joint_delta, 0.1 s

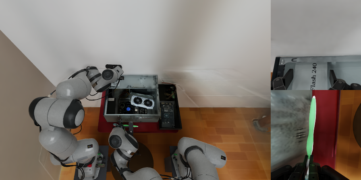R joints -20 -52 102 -139 44 148 140, 207 122 104, 47 0 -88, -88 0 -47, 7. L joints 13 7 -27 -136 43 168 -50, 589 177 174, 49 -2 -87, -5 -100 0, 77. Camera -89 17 1222, 48 0 -88, 0 -100 0

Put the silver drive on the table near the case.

R500500500500500500500493 L500499500499501498498501
